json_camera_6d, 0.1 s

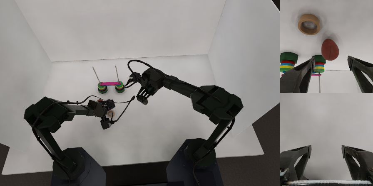R 45 31 910, 1 52 86, 60 -69 41, 66. L -228 74 998, -21 -3 98, -93 32 -19, 67. Camera 960, -1 -52 -86
{"right": {"position": [0.045, 0.031, 0.910], "rotation": [-0.803, -0.504, 0.319, 0.596, -0.691, 0.409], "gripper": 0.066}, "left": {"position": [-0.228, 0.074, 0.998], "rotation": [0.309, 0.946, 0.100, -0.928, 0.323, -0.188], "gripper": 0.067}}

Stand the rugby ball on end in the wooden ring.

{"right": {"position": [0.045, 0.031, 0.910], "rotation": [-0.803, -0.504, 0.319, 0.596, -0.691, 0.409], "gripper": 0.067}, "left": {"position": [-0.229, 0.074, 1.000], "rotation": [0.311, 0.945, 0.100, -0.927, 0.325, -0.187], "gripper": 0.068}}
